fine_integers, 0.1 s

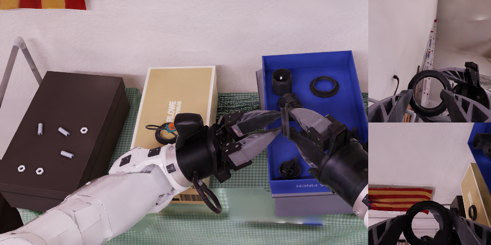R 525 -3 274, 76 65 -2, 0 -3 -100, 55. L 528 19 267, 13 -88 45, -96 -1 26, 42. Camera -2 3 957, 61 18 -78, 11 -98 -14
52517,-294,27424,-14929,6575,-6853,5493,52792,1854,26676,10091,-6347,12616,4213

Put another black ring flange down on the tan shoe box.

52523,-310,27438,-14923,6576,-6856,4656,52798,1838,26692,10088,-6339,12613,3122
